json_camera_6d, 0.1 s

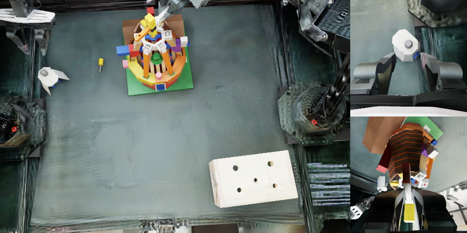R -25 -256 702, -39 51 77, 68 72 -14, 8. L -396 -186 802, -4 66 75, -100 -6 0, 39. Camera 901, 0 -23 -97
{"right": {"position": [-0.025, -0.256, 0.702], "rotation": [0.626, -0.466, 0.625, 0.677, 0.723, -0.140], "gripper": 0.008}, "left": {"position": [-0.396, -0.186, 0.802], "rotation": [-0.048, 0.750, -0.660, -0.998, -0.063, 0.001], "gripper": 0.039}}

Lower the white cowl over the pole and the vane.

{"right": {"position": [-0.025, -0.256, 0.702], "rotation": [0.627, -0.463, 0.626, 0.675, 0.724, -0.140], "gripper": 0.000}, "left": {"position": [-0.397, -0.176, 0.811], "rotation": [-0.034, 0.732, -0.681, -0.999, -0.046, 0.001], "gripper": 0.040}}
